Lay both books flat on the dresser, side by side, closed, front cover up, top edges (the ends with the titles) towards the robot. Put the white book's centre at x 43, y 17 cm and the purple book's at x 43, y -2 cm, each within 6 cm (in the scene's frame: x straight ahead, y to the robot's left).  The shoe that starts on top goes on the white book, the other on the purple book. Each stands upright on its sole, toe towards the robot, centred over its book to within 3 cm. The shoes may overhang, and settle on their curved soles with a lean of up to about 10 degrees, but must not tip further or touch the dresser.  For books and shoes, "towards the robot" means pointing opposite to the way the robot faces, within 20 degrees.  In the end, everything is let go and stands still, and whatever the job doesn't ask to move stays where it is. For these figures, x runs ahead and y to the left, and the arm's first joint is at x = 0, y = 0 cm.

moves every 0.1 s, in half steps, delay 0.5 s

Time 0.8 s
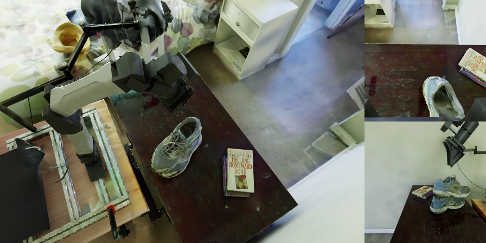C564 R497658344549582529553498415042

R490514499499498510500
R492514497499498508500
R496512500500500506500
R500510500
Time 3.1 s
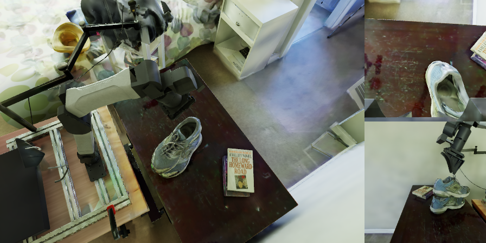C564 R494669342532590529559504419041

R528510506503498480500
R522488505505498482500
R516478503503498484500
R514478505503498486500
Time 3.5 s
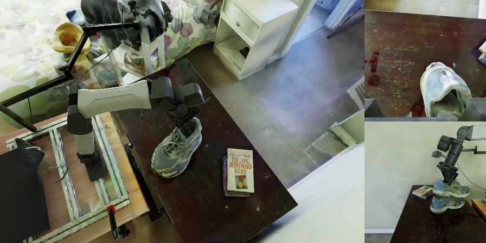C564 R498686342528592529561506421041

R508478503503498488500
R506476502503498490500
R504476502503500490500
R504476500503500492460
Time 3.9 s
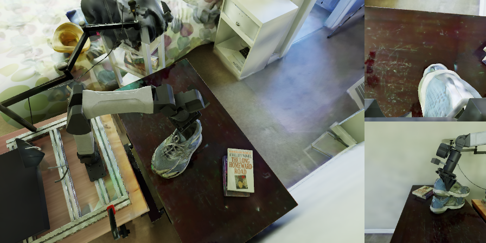C564 R500693342530591529562505421041

R502482500500500494460
R502492500500500496473
R504498500500500498489
R504498500500500498490
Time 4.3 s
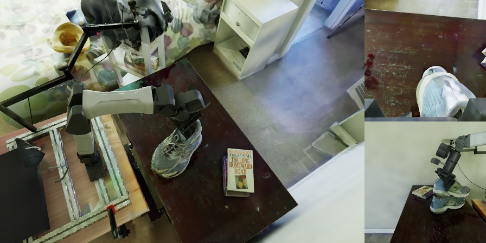C564 R501693342532590530562504421041

R504498500500500498490
R504498500500500498490
R500478496
R496460494
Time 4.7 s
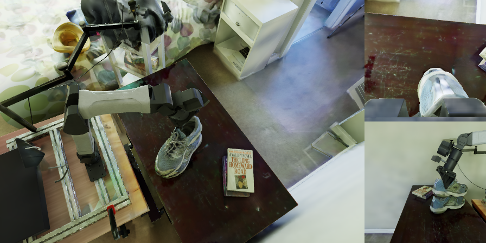C564 R501690343534589531562503422010

R493438489
R491420487
R489428489
R483448491
R480476493498498506490
R480492495497498508490
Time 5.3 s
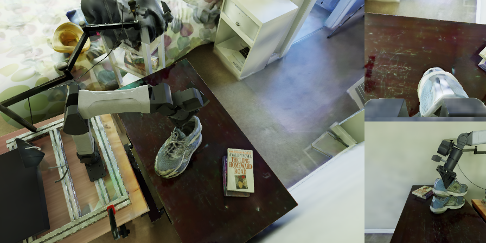C564 R501689342534589531562503422010

R486494497498498506490
R492492497
R496490498
R498490498
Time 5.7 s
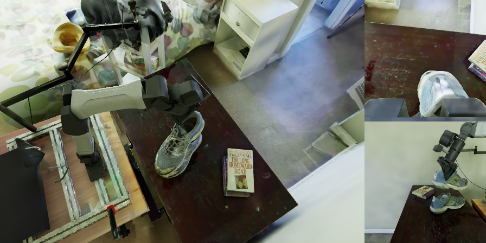C564 R501679341538587531562501421010

R500492498
hold
R498504500
R498508500
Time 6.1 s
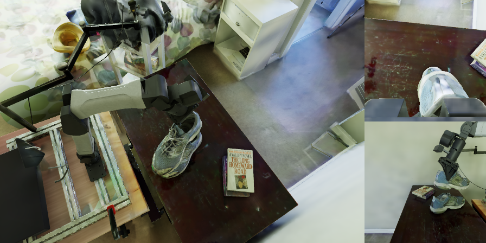C564 R499679341535588531562503421010

R500506500
R502506500
R502506500
R502506500
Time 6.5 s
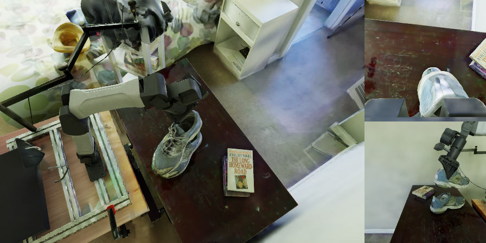C564 R499677341536588531562502422010

R502506500
R502506500
R502506500
R502504500
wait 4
R487502517500504502490
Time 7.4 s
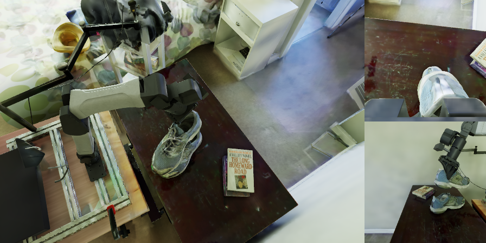C564 R499677341535588531562502422010

R474502534498508504490
R445504567493518510490
R419500599491524511490
R404496616491530511490
R398492614491536509490
R403500604494540506490
R406514594494542506490
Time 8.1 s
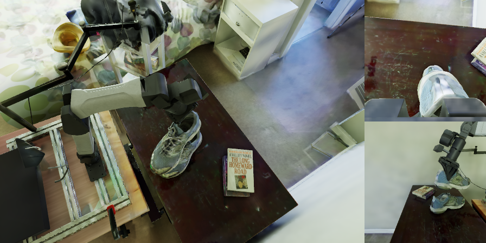C564 R498679342534590529561503421010

R412530594496540504490
R421536599498538498490
R431544606500536496490
R437554608500534496490
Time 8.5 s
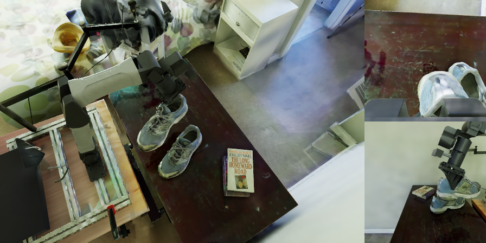C564 R485682364529593523556503417010

R442566612500532498490
R442574612500532498490
R441572610500530498490
R440560612502530496490
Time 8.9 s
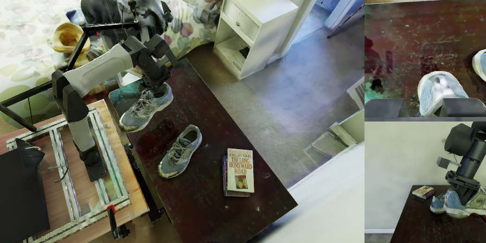C564 R470687382528595515546501411010

R451544605504528494490
R459534598506526494490
R474536564504522496490
R481544539502518496490
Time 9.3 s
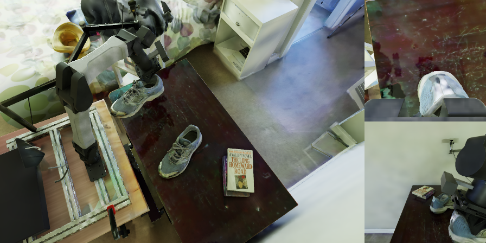C564 R459698400530595511537499407010

R491542511500514498490
R498538500498510498490
R498528494498506500490
R496520494
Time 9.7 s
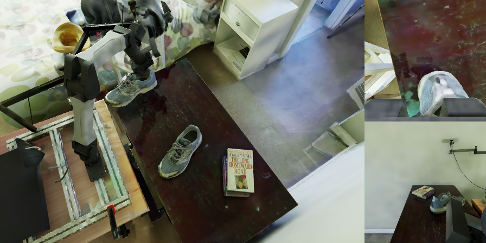C564 R450708417532594509529499404010

R494512494
R494510494
R495508492
R493508489
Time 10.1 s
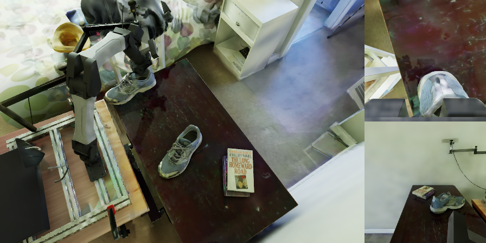C564 R448713421533594509524500403010

R493514489
R495518492
R498514494
R500508500
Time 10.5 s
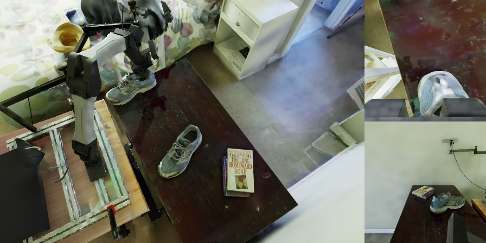C564 R449714422534594509524501403010

R502504502500500498524
R500502502500500498524
R500502500500500500522
hold
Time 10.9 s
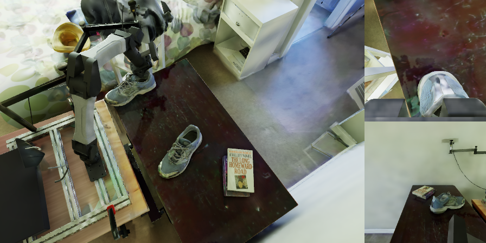C564 R448716420533594507523499403010

hold
hold
hold
hold
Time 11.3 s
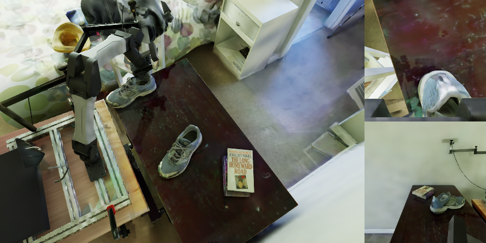C564 R448716420534594507523499403033

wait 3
R494480500
R488458499
R482416497
R478376497
R492362471500494498500
R506370436498488500500
R534412384490478501500
R562440356490470501500
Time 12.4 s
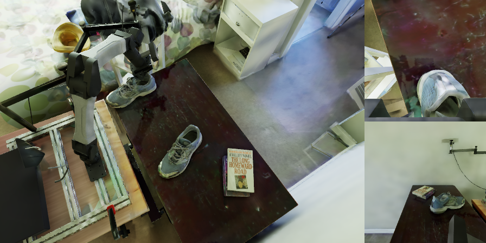C564 R448715420533594506522498403034

R583464341490466501500
R590476352494460500500
R589478372498454498500
R586478379500450496500
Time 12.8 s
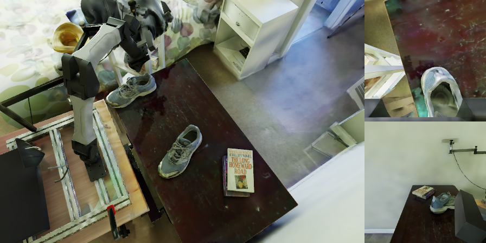C564 R447699418534594509526500403034

R588476382502448494505
R588474380502446494505
R588476378500446494505
R586476377500446494500
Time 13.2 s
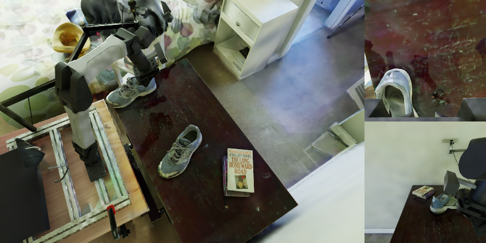C564 R460696392529596505535494406034

R578478385498448494500
R571478392498450494500
R562478414498454494500
R555480431500458496500
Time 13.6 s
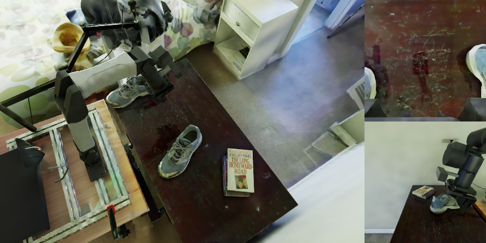C564 R475695370526596508550494414038

R539488454498466498500
R524494468498472500500
R509494483500480502500
R504490494500486502500
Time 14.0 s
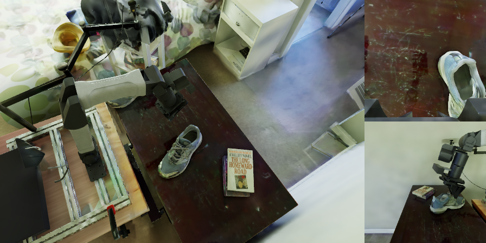C564 R487694350525596512564493424038

R504490498500492500500
R502490498
R502492498
R500492498
